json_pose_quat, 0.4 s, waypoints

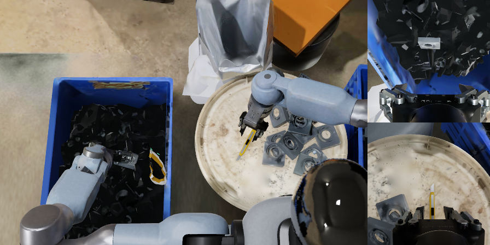R 425 37 106, -16 8 -98, 50 87 0, 38. L 396 482 84, 51 -12 -85, 28 96 3, 103. Camera -153 253 1718, 36 0 -93, 0 -100 0
{"right": {"position": [0.425, 0.037, 0.106], "rotation": [0.087, -0.257, -0.962, -0.021], "gripper": 0.038}, "left": {"position": [0.396, 0.482, 0.084], "rotation": [0.269, 0.141, 0.952, -0.024], "gripper": 0.103}}

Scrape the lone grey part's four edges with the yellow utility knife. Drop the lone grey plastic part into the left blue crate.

{"done": true}
